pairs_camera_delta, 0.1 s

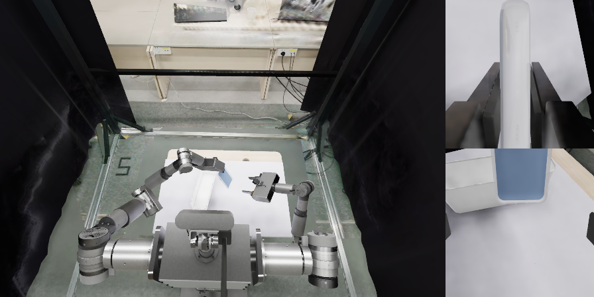R 133 194 1295, -74 1 67, 44 -74 50, 80. L -9 122 1320, 57 34 75, 80 0 -60, 11. Camera 1419, 1 -55 -83

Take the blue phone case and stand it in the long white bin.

R: position x=+12 y=-1 z=-8 rotation rx=+0.4 ry=+0.4 rz=+0.1 | L: position x=-48 y=-21 z=+13 rotation rx=+1.7 ry=-5.3 rz=-0.6 grip=-11
